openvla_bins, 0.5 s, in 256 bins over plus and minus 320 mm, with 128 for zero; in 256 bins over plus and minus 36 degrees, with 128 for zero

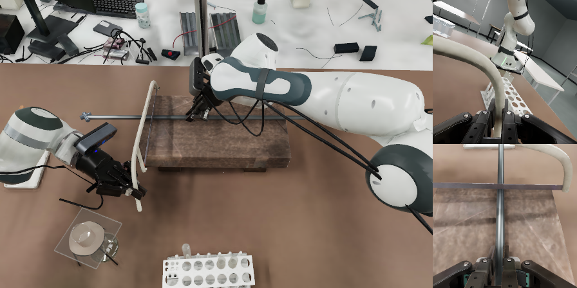R -82 -89 998, -59 45 67, -2 -83 55, 14. L -194 122 790, 84 53 -9, -36 42 -83, 12. Camera 932, 2 -55 -83

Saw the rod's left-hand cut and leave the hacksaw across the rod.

128 128 128 128 128 128 0 128 123 132 128 128 128 0
